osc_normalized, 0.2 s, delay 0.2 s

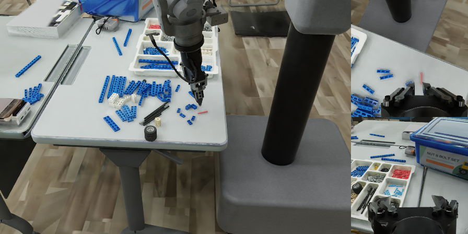R 290 -334 122, 78 19 -60, 23 -97 -1, 88. L 312 230 36, -16 -8 -98, -40 92 -1, 15. Camera 326 934 568, 5 -77 -64, -100 -7 0

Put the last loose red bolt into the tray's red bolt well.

[0.000, 0.000, 0.000, 0.000, 0.000, 0.000, -1.00, 0.000, 0.012, -0.006, -0.006, 0.001, -0.018, 0.68]
